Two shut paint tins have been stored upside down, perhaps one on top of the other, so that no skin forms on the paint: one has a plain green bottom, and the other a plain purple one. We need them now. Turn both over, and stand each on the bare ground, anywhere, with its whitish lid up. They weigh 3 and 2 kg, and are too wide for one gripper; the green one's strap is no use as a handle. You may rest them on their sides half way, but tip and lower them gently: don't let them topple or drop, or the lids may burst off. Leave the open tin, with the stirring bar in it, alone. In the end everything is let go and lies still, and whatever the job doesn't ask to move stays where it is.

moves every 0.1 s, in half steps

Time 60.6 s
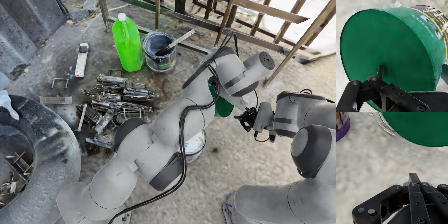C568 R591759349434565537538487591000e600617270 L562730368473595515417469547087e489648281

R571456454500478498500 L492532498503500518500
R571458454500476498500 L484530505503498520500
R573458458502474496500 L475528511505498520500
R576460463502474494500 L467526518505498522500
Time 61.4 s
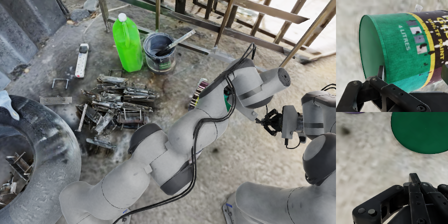C568 R613749340434571526514478597000e603614261 L570735363465592520420460545087e498657279

R582466463505466490500 L461516520503498522500
R584466461507464490500 L465520516503498520500
R576470463505466490500 L467522514503498520500
R578470463505464490500 L471528510501498518500
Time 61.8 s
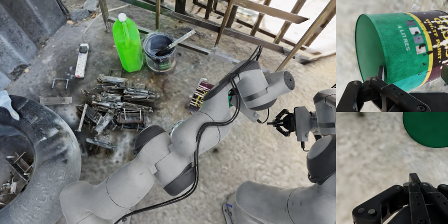C568 R624745336436574520498472596000e604614260 L570735363460589523423454543087e500662279

R582470461505462488500 L474530506501498518500
R572476464503466490500 L476532505499498516500
R576474465503466490500 L484534501499498514500
R580474461503462488500 L492534496499500512500
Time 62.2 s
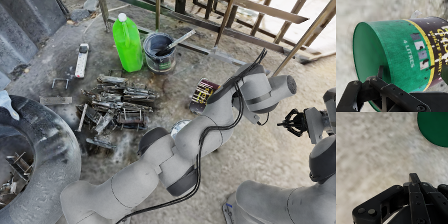C568 R634741334439578515481468593000e605614259 L570737363455586524425449542087e503667279

R570482464501466490500 L498526496499500510500
R570480464498468492500 L508524494500502506500
R566482466498470492500 L516522493
R566484466496472492500 L521520491500504502500
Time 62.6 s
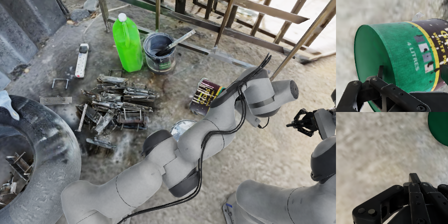C568 R642738331444582511466466588000e606614259 L571740361452584524427446542087e505672279

R560486468496474494500 L519520491
R554490469494478496500 L516518493
R546492471494480498500 L512518493498504498500
R542496472492482498500 L508516496e498494500
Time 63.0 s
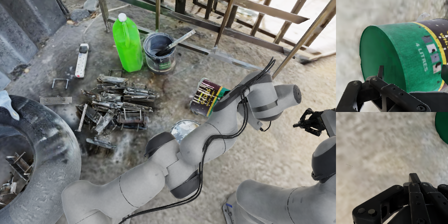C568 R647735330446584508459465584000e606614259 L573741359451583526428445542087e506676278

R538496472492484500500 L506516496496504496500
R538496472492486500500 L506516496496504496500
R538496472492486500500 L506518494494504496500
R536496470492486500500 L506520492494504496500
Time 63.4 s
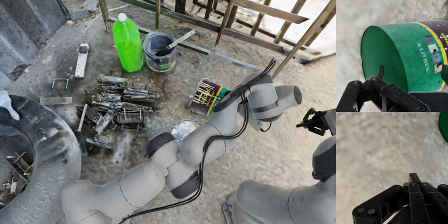C568 R651734330448585507453465581000e607615259 L574742359451583526428445542087e506676278

R530498472490488499500 L506520494494504496500
R526502473490492501500 L504522494494504496500
R522504475490494501500 L502524496494504494500e494476500
R520504475490494503500 L500526498494504494500
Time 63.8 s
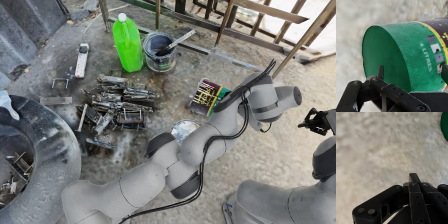C568 R652733330449586507452465580000e607615259 L574743359452583527428445542087e507676277

R500500500500500500500 L500500500500500500500
L500500500
hold
R502502496 L504508498
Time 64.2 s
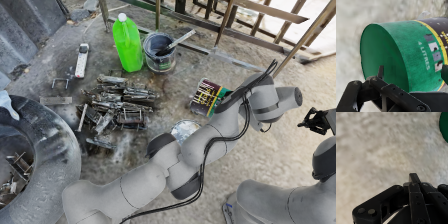C568 R651733330448585507452464580000e607615259 L574741359451582528428443540087e507677277

R504502494 L502514498
R504502494 L500514500e496494504
R504502494 L500512498e496490504
R504502494 L500512498494502498500e496488504
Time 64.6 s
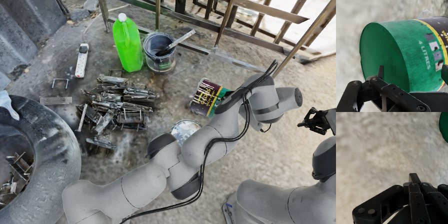C568 R651733330448585507452464580000e606615259 L574742360450582529428443540087e507678277

R504502494 L500512496494502498500e496488504
R504502494 L500512496494502498500
R504502494 L500512496494502498500
R502502494 L500512496494502498500
